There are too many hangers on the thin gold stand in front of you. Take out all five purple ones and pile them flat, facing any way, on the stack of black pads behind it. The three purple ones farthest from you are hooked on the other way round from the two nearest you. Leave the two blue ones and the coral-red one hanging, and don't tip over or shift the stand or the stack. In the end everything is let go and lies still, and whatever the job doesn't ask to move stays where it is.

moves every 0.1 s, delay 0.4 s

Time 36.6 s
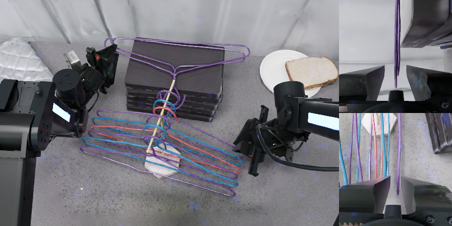C560 R542696340453587513529501596017 L467681406547503588501600496035

R499500501500500500495 L488491488
L487488487
R499494501 L489477490
R499490501 L492472492
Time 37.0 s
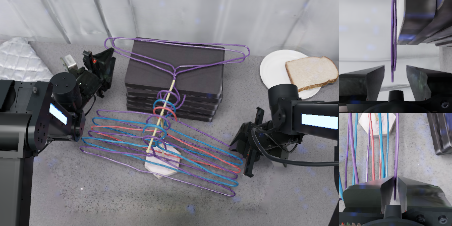C560 R541698340453587513529501596004 L464683403546504589501600495035

R499489501 L495476495
R498490501 L497483497
R498491501 L498487498
R498492501 L499486498
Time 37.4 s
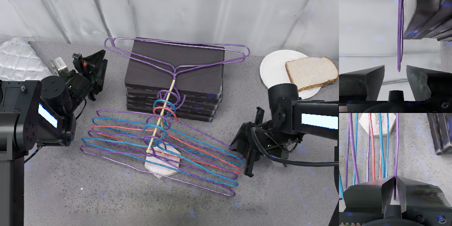C560 R542697340454588512529502596004 L460676399546503589501600496035

R498493502 L499487499
R498494502 L499490499
R499494502 L499492499
R499494501 L499492499
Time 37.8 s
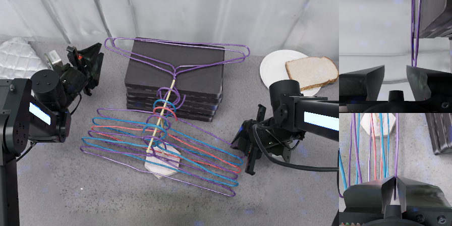C560 R542695340454588512529502596004 L459670398546502589501600497035

R498494501 L499491499
R498494502 L498491499
R499496502 L499494499
R499497502 L499498500
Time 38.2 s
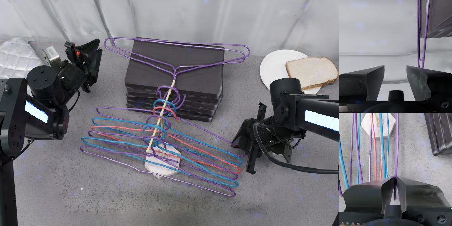C560 R542693340454588512529502596004 L459667398546503589501600496035

R498497502
R498497502
R499497502
R499498501
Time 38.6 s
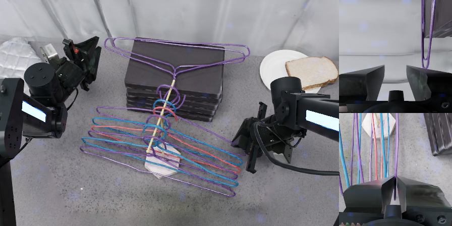C560 R542693340454588512529502596004 L459665397546503589501600496035

R498498500
R499499500
hold
hold
hold
